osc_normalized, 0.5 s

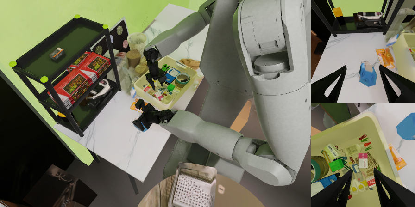R 370 -48 102, -32 20 -93, 56 83 -1, 53. L 361 201 130, 79 -8 -61, -10 -99 0, 84. Camera 47 654 1022, 25 -52 -82, -90 -44 0

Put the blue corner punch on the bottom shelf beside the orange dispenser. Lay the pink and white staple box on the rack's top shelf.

[0.002, 0.004, 0.003, -0.012, 0.005, 0.000, -0.21, -0.117, -0.076, -0.041, -0.011, 0.036, -0.069, -0.99]
